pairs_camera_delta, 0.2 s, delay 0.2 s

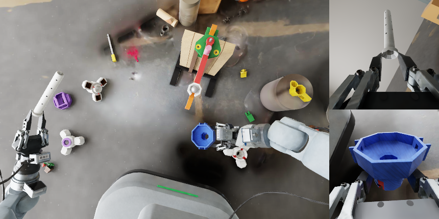R 173 111 779, -60 12 79, 2 -99 17, 58. L -384 12 573, 28 -94 -19, 51 -2 86, 29. Camera 967, -5 -7 -100

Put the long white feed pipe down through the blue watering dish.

R: position x=-2 y=+0 z=-2 rotation rx=+0.1 ry=-0.3 rz=+0.0 grip=-41 | L: position x=+9 y=+1 z=-8 rotation rx=+0.9 ry=-2.5 rz=+2.1 grip=-29
